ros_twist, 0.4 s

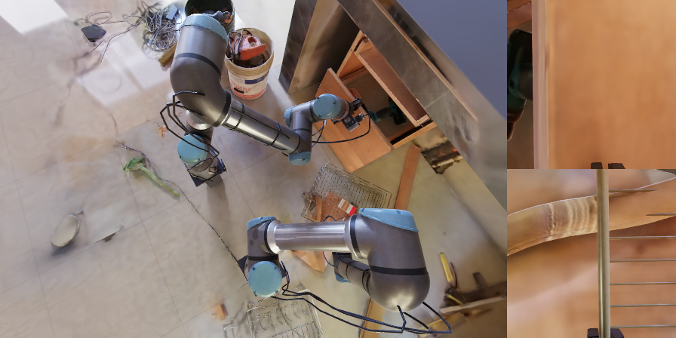R 440 -368 108, 0 0 -100, 85 53 0, 8. L 654 79 511, 71 -3 -71, -71 3 -71, 7. Camera 44 -105 1309, 15 22 -96, 85 -52 1

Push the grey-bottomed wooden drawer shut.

right_twist: {linear: {x: 0.000, y: 0.000, z: 0.000}, angular: {x: 0.00, y: 0.00, z: 0.00}}
right_gripper: {position: 0.000}
left_twist: {linear: {x: 0.010, y: 0.000, z: 0.001}, angular: {x: 0.00, y: 0.00, z: 0.00}}
left_gripper: {position: 0.007}
